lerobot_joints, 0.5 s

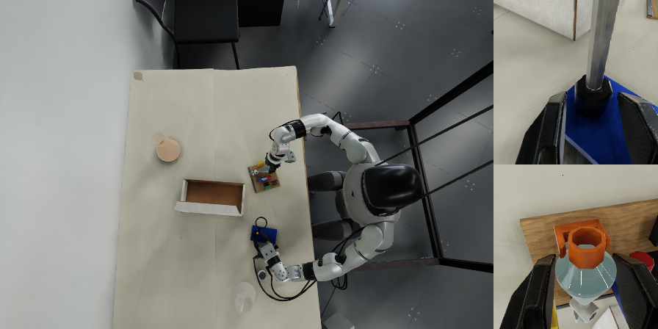R joints -53 -59 36 16 -73 -71 29, 296 -175 23, 20 24 -95, -14 97 21, 38. L joints -50 36 -37 61 -39 -19 -57, 372 102 25, 38 -85 -36, -91 -41 2, 33. Camera 417 89 1143, -2 -25 -97, -100 10 0
{"right_j1.pos": -53.1, "right_j2.pos": -58.9, "right_j3.pos": 35.8, "right_j4.pos": 15.7, "right_j5.pos": -73.1, "right_j6.pos": -71.1, "right_j7.pos": 28.7, "right_grip.pos": 45, "left_j1.pos": -49.9, "left_j2.pos": 36.0, "left_j3.pos": -37.4, "left_j4.pos": 60.7, "left_j5.pos": -39.0, "left_j6.pos": -18.6, "left_j7.pos": -57.1, "left_grip.pos": 40}

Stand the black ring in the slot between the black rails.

{"right_j1.pos": -53.2, "right_j2.pos": -58.7, "right_j3.pos": 35.9, "right_j4.pos": 15.7, "right_j5.pos": -73.7, "right_j6.pos": -71.0, "right_j7.pos": 28.3, "right_grip.pos": 33, "left_j1.pos": -51.2, "left_j2.pos": 33.8, "left_j3.pos": -37.9, "left_j4.pos": 63.6, "left_j5.pos": -38.0, "left_j6.pos": -19.4, "left_j7.pos": -56.4, "left_grip.pos": 40}
